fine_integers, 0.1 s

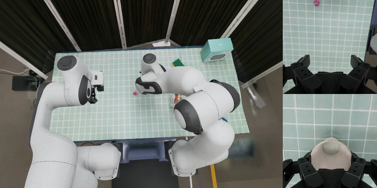R 476 -40 66, 0 0 -100, -100 -3 0, 66. L 329 256 307, -1 -3 -100, -100 -5 1, 85. Camera 52 20 1127, 30 -1 -95, -4 -100 0
47648,-3971,6560,22582,-21817,52,6591,32935,25550,30722,22583,-21450,261,8498

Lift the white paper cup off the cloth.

47516,-3975,6846,22568,-21860,-66,6600,32932,25551,30719,22583,-21450,260,8500
